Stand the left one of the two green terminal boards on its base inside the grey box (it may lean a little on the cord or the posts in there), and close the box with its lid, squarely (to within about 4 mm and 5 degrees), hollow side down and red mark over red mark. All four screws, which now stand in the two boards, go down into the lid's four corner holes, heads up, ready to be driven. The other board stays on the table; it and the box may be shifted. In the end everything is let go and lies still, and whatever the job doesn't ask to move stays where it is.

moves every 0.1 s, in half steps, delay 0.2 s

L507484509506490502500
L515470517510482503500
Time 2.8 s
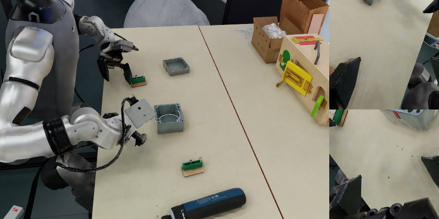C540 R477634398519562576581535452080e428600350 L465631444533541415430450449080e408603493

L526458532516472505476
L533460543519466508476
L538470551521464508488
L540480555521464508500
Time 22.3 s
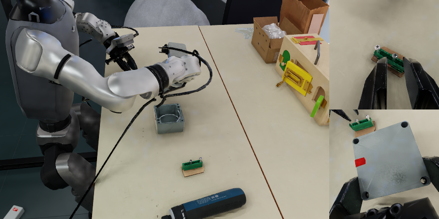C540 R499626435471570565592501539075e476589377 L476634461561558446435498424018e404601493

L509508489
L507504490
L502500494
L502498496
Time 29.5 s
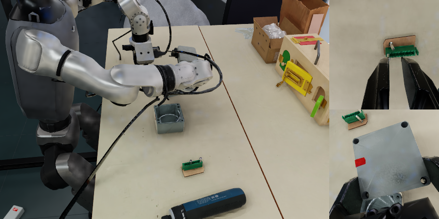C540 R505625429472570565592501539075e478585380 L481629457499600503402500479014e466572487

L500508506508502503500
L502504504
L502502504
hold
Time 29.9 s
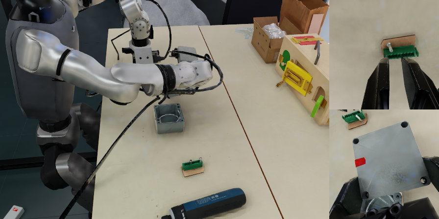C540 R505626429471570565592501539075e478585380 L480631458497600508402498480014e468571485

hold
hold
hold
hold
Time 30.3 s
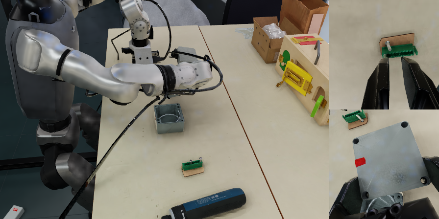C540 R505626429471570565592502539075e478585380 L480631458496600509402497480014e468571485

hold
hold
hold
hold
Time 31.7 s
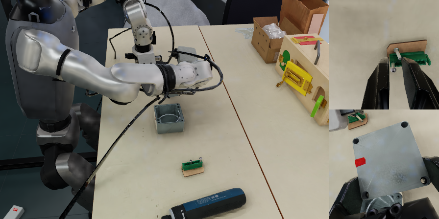C540 R505626429471570565592502539075e478584380 L483636458498600510403500478014e469571483

L490516499e502496498
L490516499e500496498
L488516499
L488516499
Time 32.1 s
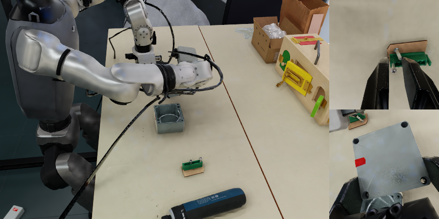C540 R505626429471570565592502539075e478584380 L483636458498599510403500477015e469571483

L490514499
L490514499
L490514497
L494508500
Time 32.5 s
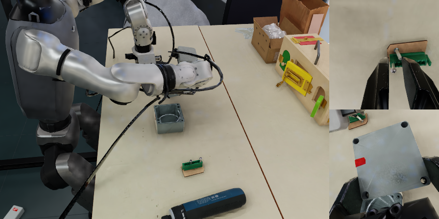C540 R505626429471570565592502539075e478584380 L483636458498599510403500477015e469570483

L498502500
L498498502
L500494502
L498496502500498502505
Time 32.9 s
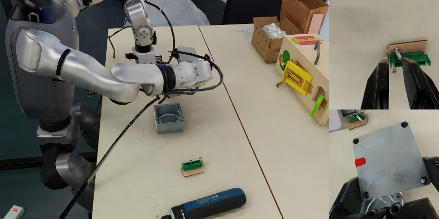C540 R505626429471570565592502539075e478584380 L483636458497599510403499478015e469569482

L496498502500498500505e498482498
L492500501e498482498
L484502499
L486504501
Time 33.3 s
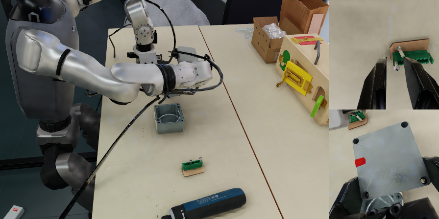C540 R505626429471570565592502539075e478584380 L484635459498599510402501478019e469568482

L492502501
L496502502
L496502502
L496500502
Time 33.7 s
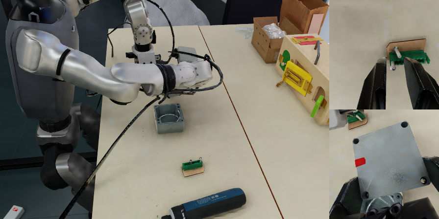C540 R505626429471570565592502539075e478584380 L482635459498599510403500477019e469566482

L496500500
hold
hold
hold
hold
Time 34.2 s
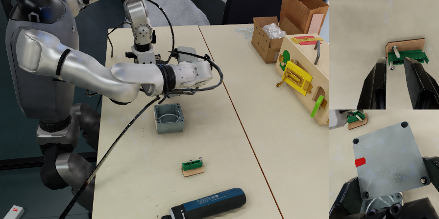C540 R505626429471570565592502539075e478584380 L482635459497600510403499477019e469566482

L496504500
L494506500
L494508500
L496508498
L498510498
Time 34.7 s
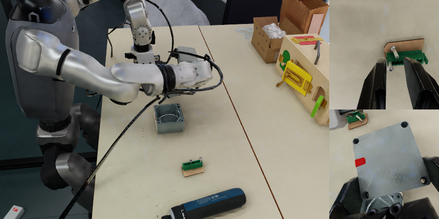C540 R505626429471570565592502539075e478584380 L481636459497599510403499477019e469567482

L498510498
L500512498e502494494
L500512498e503494492
L498508500
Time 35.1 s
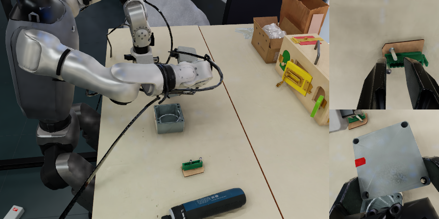C540 R505626429471570565592502539075e478584380 L481637459497599510403499477019e469568482

L500504500
hold
hold
hold
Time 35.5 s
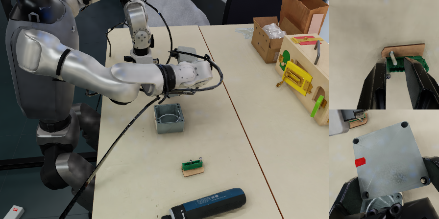C540 R505626429471570565592502539075e478584380 L481639459497599509403499477019e469567482

L500500498500500500481
L500500498500500500481
L500500500500500500494
hold
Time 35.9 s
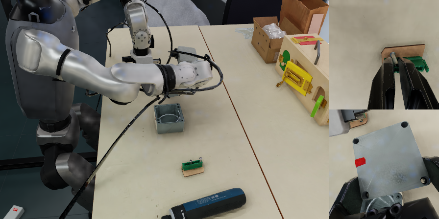C540 R505626429471570565592502539075e478584380 L481639459496599509403499477005e469567481

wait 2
L500488500
L500474500
L500458500490500497497
L498448500480500496497
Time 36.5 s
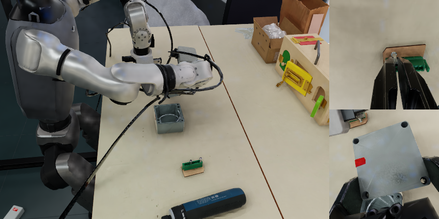C540 R505626429471570565592502539075e478584380 L481638459497600509403500477004e469566482

L498458506466502493497
L499474510461504491497
L501488516457506489497
L499498518459508489497
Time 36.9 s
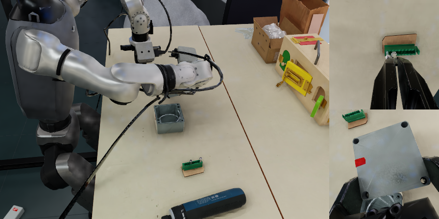C540 R505626429471570565592502539075e478584380 L481630460499600495403498474004e461561489

L498502522459508489497
L498504524459506489497
L500506524459506489497
L500506526457506489497
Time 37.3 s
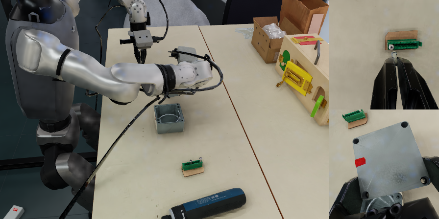C540 R505626429471570565592502539075e478584380 L481629465506595469403498474004e447563500

L502510528457506487497
L502512530457504487497
L501518532457502487497
L503520534457500487497
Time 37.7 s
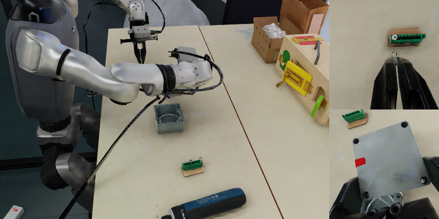C540 R505626429471570565592502539075e478584380 L480631470511583446403497476004e439566503

L506518531455500486497
L508514531461498485497
L510506525473496486497
L508506523485496489497
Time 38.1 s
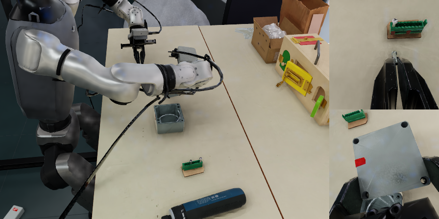C540 R505626429471570565592502539075e478584380 L479636474513566426402495479004e442573503

L507508517490496493497
L505510514494496496497
L503510512
L501514508
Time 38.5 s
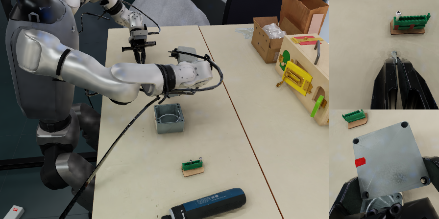C540 R505626429471570565592502539075e478584380 L480638476516557419402498479004e444580502

L500514506
L498514506
L497512508
L497510508
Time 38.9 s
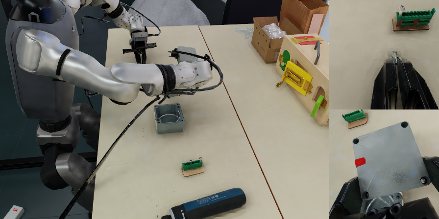C540 R505626429471570565592502539075e478584380 L481640477517556419402499478004e445583502

L497506508
L498504506
L496504506
L496504506
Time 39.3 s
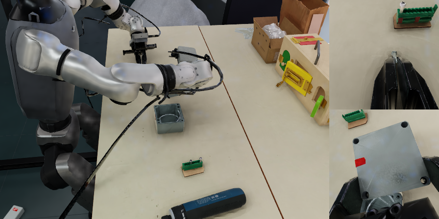C540 R505626429471570565592502539075e478584380 L481641477517555419402499478004e445584502

L496504506
L496504506
L498504506
L498504506
L498504504
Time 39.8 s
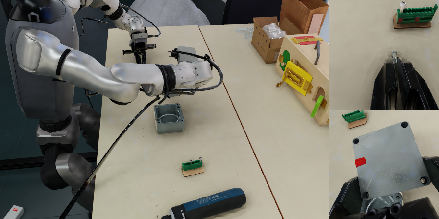C540 R505626429471570565592502539075e478584380 L481641477518555418403499478004e445584502

L498502502
L496502502
L496502502
L498502502502500502514
L498502500502500502512
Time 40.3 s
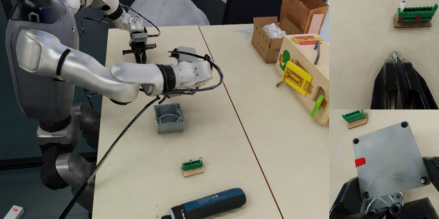C540 R505626429471570565592502539075e478584380 L481641477518555419403499477004e445584502

L500498498500502500508
L504496498
L504496498
L506496496
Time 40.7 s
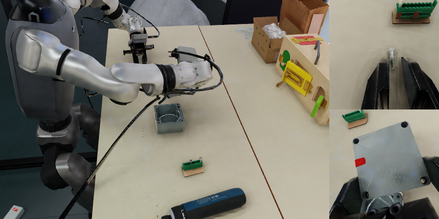C540 R505626429471570565592502539075e478584380 L480642478517557419403497477014e445584502

L504496496
L504496496
L502484496
L502470494
L498476496516500505500
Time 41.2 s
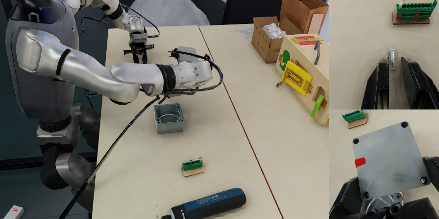C540 R505626429471570565592502539075e478584380 L480641477517556419403498477014e445583502

L492492497531500510500
L486506495543502515500
L482512495545502518500
L484512495547500518500
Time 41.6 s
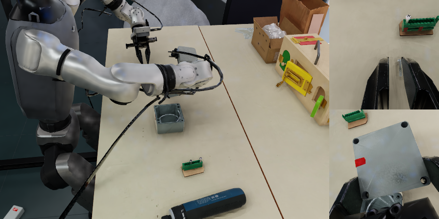C540 R505626429471570565592502539075e478584380 L483635477519564426403501476014e443575503

L486512497547500518500
L488510499547500518500
L492506501547500516500
L496502502547500512500
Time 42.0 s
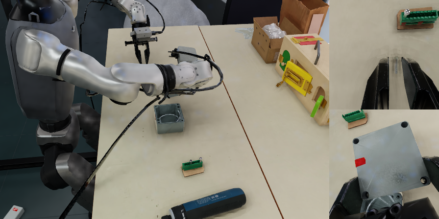C540 R505626429471570565592502539075e478584380 L482635476512583445403499476014e441567503

L498500502547500512500
L498500500547502512500
L502498502547502510500
L502498504547500510500
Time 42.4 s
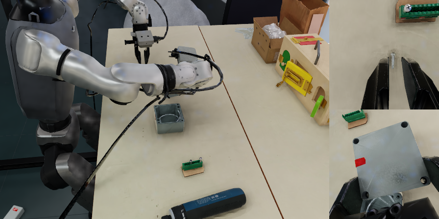C540 R505626429471570565592502539075e478584380 L481635476505595470403497476014e444564501

L504496504548500508500e556504472
L502494504540498507500e550506472
L506492502534498503500
L508492503520498500500
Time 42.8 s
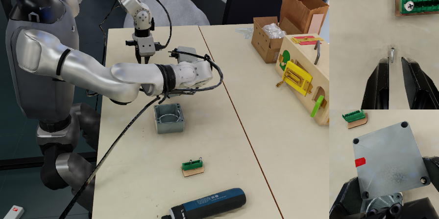C540 R505626429471570565592502539075e478584380 L481636476497600497403497477014e453564497

L508494503510500499500
L508494503
L510494499
L508496499
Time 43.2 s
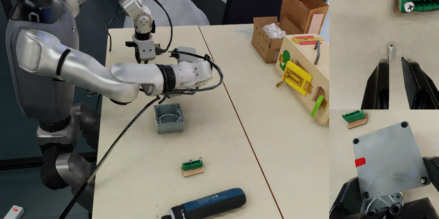C540 R505626429471570565592502539075e478584380 L481635476495600508403497476014e458564494

L508496499
L506496498
L504496498
hold
hold
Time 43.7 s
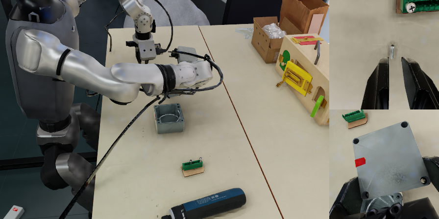C540 R505626429471570565592502539075e478584380 L481635476495600508403497476014e458564494

hold
L500510500
L500518502
L498518502
L500516502
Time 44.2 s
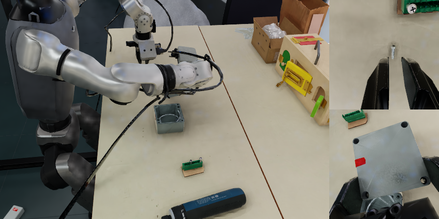C540 R505626429471570565592502539075e478584380 L481635476496600508403498477014e458564494

L498518502
L498516502
L498516502
L500518502
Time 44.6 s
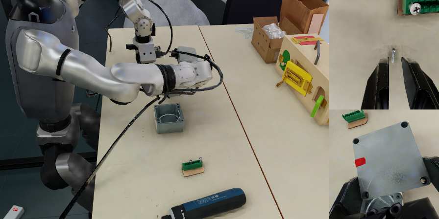C540 R505626429471570565592502539075e478584380 L481638476496600509403498477014e459566494

L498516502
L498510502
L498506502
L496504500
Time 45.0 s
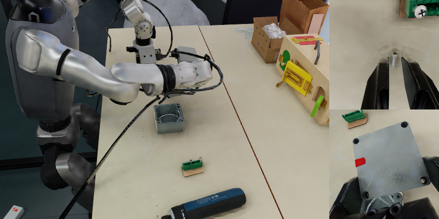C540 R505626429471570565592502539075e478584380 L481640476496600509403498477014e459567493

L496504502
L496504502
L496504500
hold
hold
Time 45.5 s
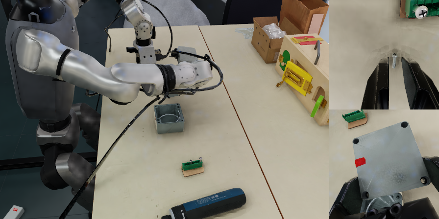C540 R505626429471570565592502539075e478584380 L481640476496600509403498477014e459567493

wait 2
L500504500
L500506500
L500506500
L500506500
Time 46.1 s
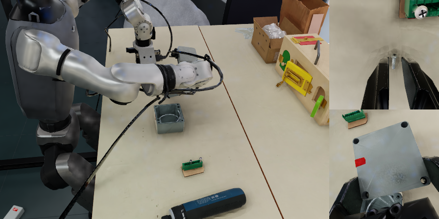C540 R505626429471570565592502539075e478584380 L481641476496600509403498477014e460568493

L500506500
L502506500
L502506500
L500506500
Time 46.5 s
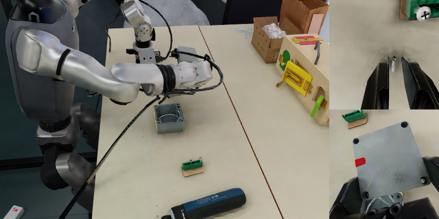C540 R505626429471570565592502539075e478584380 L481642476496600509403498477014e460569493

L500500500
hold
L500498500
L500496500
L500494500
L500494500
L502496500
L502496500
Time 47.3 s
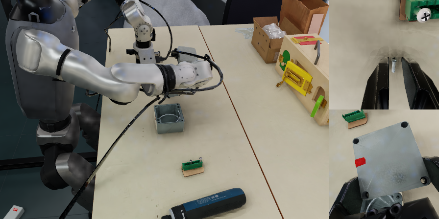C540 R505626429471570565592502539075e478584380 L481642476495600509403498477014e460569493

L504496500
L504496500
L504498500500500500492
L502498500500500500492
hold
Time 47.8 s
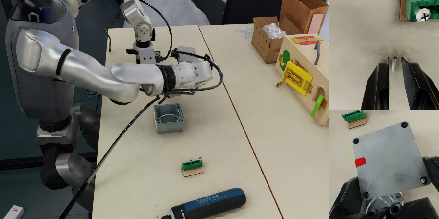C540 R505626429471570565592502539075e478584380 L481642476496600509403498477012e460568493

hold
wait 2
L500500500500500500506
hold
hold
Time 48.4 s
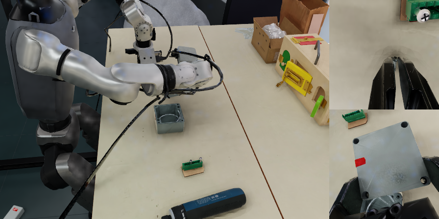C540 R505626429471570565592502539075e478584380 L481642476496600508403498477006e460568493

hold
L500500500500500500514
L500500500500500500505
hold
hold
